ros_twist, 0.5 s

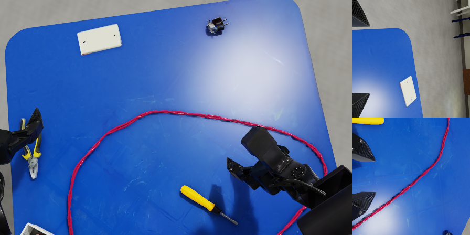R 290 -150 101, 43 29 -85, 61 -79 4, 53. L 470 345 133, 77 -19 -61, -24 -97 0, 103. Camera 174 17 1028, 23 -3 -97, -15 -99 0

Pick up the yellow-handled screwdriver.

right_twist: {linear: {x: -0.105, y: 0.099, z: -0.026}, angular: {x: -0.12, y: 0.18, z: 0.19}}
right_gripper: {position: 0.052}
left_twist: {linear: {x: 0.000, y: 0.000, z: 0.000}, angular: {x: 0.00, y: 0.00, z: 0.00}}
left_gripper: {position: 0.103}
